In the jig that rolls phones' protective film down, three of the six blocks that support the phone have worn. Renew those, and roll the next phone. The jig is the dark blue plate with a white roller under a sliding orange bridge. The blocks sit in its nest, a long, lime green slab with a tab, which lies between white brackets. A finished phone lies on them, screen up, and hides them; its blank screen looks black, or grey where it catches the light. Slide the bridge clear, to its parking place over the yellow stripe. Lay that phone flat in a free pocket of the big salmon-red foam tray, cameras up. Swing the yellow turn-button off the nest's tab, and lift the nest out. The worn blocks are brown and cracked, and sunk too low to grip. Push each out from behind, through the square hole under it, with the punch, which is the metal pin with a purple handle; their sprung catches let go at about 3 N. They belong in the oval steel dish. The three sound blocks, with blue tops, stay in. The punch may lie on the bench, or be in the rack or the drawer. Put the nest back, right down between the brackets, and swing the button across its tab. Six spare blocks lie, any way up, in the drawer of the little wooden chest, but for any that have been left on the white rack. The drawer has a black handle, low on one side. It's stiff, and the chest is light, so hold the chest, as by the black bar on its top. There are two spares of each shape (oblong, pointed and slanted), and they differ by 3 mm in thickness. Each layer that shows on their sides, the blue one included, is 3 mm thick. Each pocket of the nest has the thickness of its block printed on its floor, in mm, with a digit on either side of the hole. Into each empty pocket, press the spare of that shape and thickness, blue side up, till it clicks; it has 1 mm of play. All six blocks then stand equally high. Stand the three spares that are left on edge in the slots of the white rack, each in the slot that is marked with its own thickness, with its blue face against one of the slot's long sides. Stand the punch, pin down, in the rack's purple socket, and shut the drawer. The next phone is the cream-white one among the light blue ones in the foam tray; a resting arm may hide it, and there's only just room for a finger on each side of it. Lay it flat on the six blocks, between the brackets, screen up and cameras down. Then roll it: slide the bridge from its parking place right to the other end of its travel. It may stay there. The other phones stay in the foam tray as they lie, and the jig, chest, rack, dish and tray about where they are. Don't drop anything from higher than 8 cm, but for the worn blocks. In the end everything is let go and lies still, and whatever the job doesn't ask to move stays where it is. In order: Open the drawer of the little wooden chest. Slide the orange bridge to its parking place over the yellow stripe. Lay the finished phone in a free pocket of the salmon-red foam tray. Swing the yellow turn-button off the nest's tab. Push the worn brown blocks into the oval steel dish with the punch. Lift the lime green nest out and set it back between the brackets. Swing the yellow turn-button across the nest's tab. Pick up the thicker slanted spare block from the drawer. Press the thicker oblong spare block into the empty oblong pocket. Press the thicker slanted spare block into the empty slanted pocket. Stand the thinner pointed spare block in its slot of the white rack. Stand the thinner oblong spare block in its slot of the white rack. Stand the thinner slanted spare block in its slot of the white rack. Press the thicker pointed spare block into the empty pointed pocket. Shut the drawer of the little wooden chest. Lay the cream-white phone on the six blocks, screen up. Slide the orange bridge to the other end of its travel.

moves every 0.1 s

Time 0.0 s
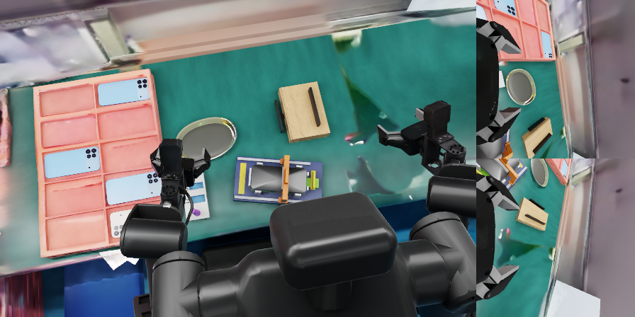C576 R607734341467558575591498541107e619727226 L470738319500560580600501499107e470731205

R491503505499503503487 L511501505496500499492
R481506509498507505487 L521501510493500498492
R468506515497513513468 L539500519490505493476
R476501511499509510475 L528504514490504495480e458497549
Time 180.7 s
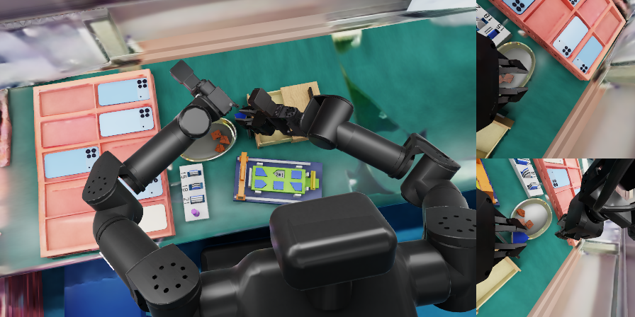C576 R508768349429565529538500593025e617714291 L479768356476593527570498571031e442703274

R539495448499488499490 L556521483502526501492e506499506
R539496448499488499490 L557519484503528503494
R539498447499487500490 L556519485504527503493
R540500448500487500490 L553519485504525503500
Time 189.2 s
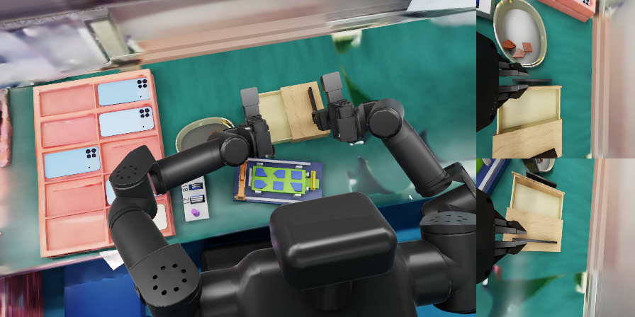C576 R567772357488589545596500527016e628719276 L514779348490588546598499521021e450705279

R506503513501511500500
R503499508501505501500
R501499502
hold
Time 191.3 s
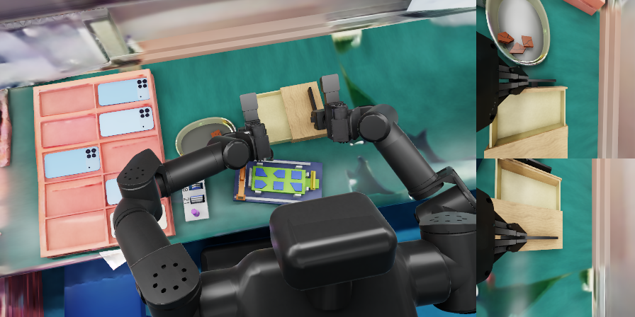C576 R567781360489588546598501521008e626721275 L514788348491588546598499521007e453708278

R500501500500500499493 L500501499500500500493
R500501500500500499493 L500501499500500500494
R500501500500500499493 L500501500500500500494
hold
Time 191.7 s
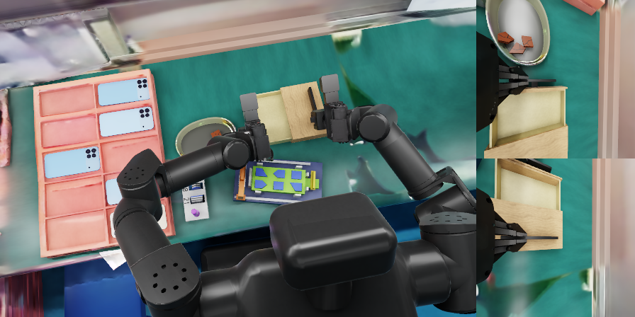C576 R567781360490588546598500521008e625721275 L514788348491588546598499521007e453708278

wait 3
R498500499500500501493 L502499500
R496500498 L504499500500501499494
R494499498500499501493 L510498500
R493499497499499502493 L516497501500501498493
R492499497 L527496503500502497493
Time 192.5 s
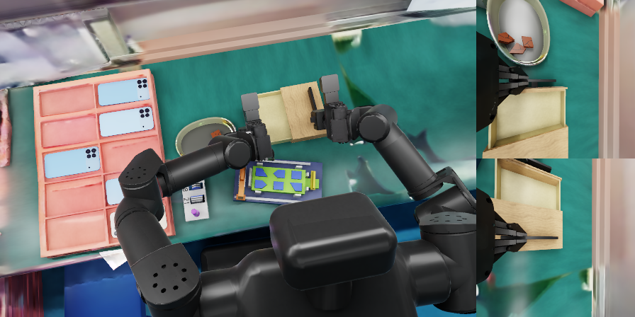C576 R567781360490588546598500521008e625721275 L514788348489588546598501522008e454708278

R491499496 L538496505500502496493
R500500500500500500493 L500500500500500500493
R500500500 L500500500500500500493
R504499501 L503498501
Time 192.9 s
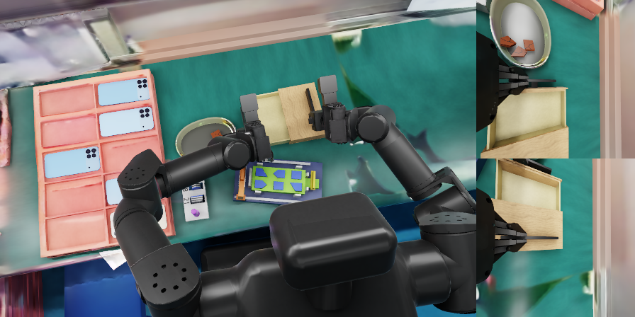C576 R565781359489588546598501521008e625721275 L512788347487588545597503522008e453708278

R504499501 L502497500
R504499501 L502497500
R503499501 L501498501
R501499500 L503498501
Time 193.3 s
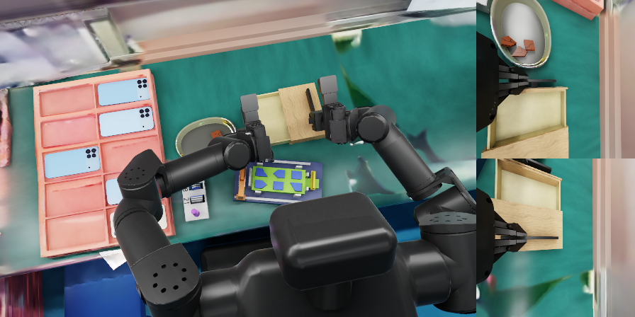C576 R566781359489588546598501521008e625721275 L513788347487588545597503522008e453708278

R498499500500500501493 L505497501500501499493
R496499499 L507496501
R493498498499499502493 L509496501501501498493
R491498498 L511496501501502497493
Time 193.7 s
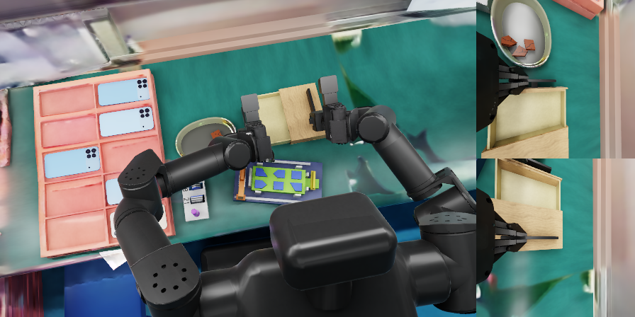C576 R566781358490588546598501521008e625721275 L513788347488589545598502522008e453708278

R488498497499498503493 L512495501501502497493
R486498496499498504493 L514494501501502497493
R484498495499498505493 L516493501501503497493
R482498495499497505493 L525492502501503496493
